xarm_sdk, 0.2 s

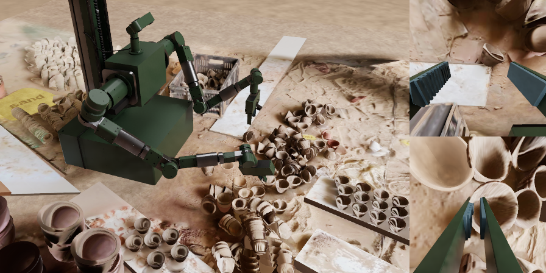R 646 -4 42, 28 41 -87, 96 -4 29, 9. L 475 395 128, 0 0 -100, -2 -100 0, 86. Camera 873 -1470 1294, -28 78 -56, 94 34 0
right.set_servo_cartesian([646.4, -3.8, 41.9, 161.5, -23.5, 95.5])
right.set_gripper_position(92)
left.set_servo_cartesian([475.2, 394.8, 127.9, 180.0, 0.0, -1.4])
left.set_gripper_position(848)

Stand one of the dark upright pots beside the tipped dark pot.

right.set_servo_cartesian([648.7, -3.5, 79.5, 161.2, -23.6, 95.3])
right.set_gripper_position(0)
left.set_servo_cartesian([474.2, 392.9, 127.1, 180.0, 0.0, -1.4])
